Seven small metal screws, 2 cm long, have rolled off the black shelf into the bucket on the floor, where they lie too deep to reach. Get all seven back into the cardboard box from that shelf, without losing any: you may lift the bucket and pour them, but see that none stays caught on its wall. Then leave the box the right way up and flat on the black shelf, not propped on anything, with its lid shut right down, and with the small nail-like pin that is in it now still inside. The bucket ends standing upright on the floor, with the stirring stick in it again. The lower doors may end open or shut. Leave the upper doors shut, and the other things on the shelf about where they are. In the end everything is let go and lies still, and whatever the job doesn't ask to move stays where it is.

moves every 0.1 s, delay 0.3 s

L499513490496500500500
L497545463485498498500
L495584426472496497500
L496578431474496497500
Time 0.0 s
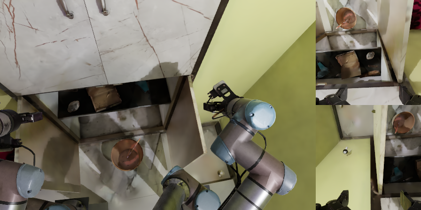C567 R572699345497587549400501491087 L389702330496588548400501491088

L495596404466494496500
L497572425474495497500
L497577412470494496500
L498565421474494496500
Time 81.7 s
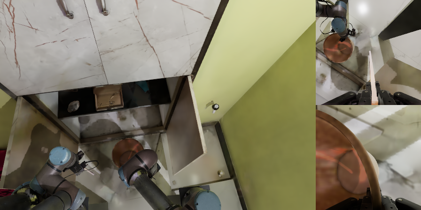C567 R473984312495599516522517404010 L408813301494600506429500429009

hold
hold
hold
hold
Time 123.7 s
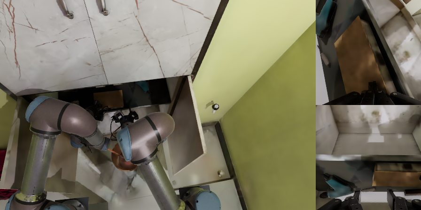C567 R470825384485560578402500481048 L426844399520574564477567430000

L503459481500500500540
L506451467500500500540
L509446449500500500540
L511445436500500500525
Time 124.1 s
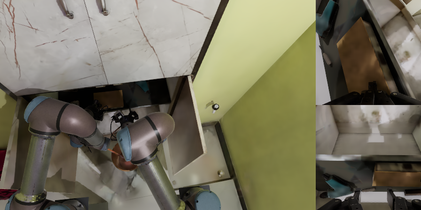C567 R470825384485560578402500481048 L426841399520574564477568430004

L512447434500500500510
L511451435500500500508
L509460446
L507468456
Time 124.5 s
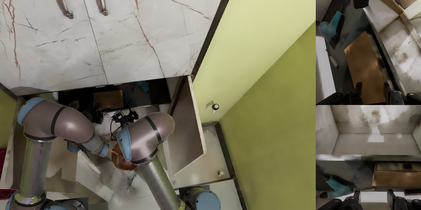C567 R470825384485560579402500481048 L428828388520574564477567430042

L505479471
L503487482
L502492491
L501496496
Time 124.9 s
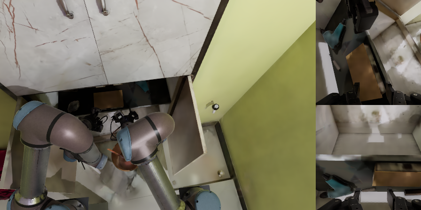C567 R470825384485560579402500481048 L430818374520574564477567429048

L501497499
hold
hold
hold
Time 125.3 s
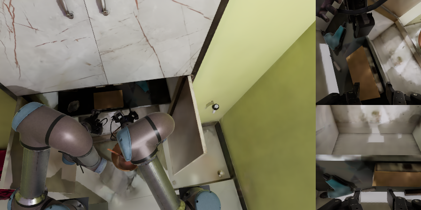C567 R470825384485560578402500481048 L431816371520574564477567429048

hold
hold
hold
hold
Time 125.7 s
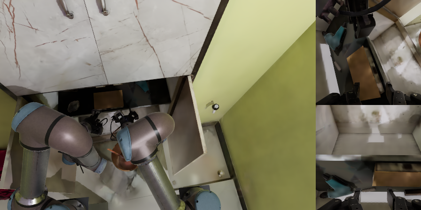C567 R470825384485560578402500481048 L431816371520574564477567430048

hold
hold
hold
hold
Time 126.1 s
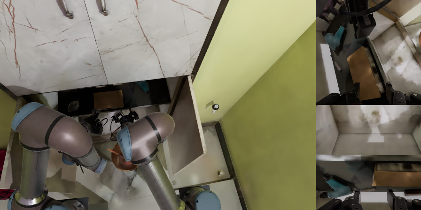C567 R470825384485560578402500481048 L431816371520574564477567430048

hold
hold
hold
hold
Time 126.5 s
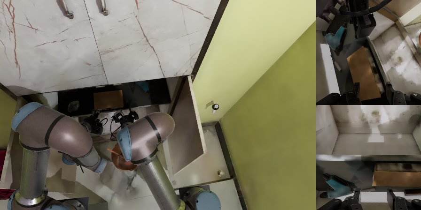C567 R470825384485560578402500481048 L431816371520574564477567430048

hold
hold
hold
hold
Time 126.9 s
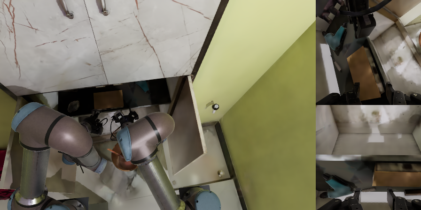C567 R470825384485560578402500481048 L431816371520574564477567430048

done
